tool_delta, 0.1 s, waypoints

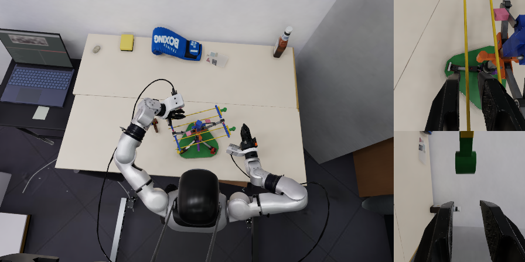R 203 859 318, -17 4 99, -1 -100 4, 26. L -46 839 368, 69 71 16, 28 -6 -96, 17. Camera 1079, 1 94 33, 100 -1 0

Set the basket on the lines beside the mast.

R500500500500500499501 L498501486500499500511
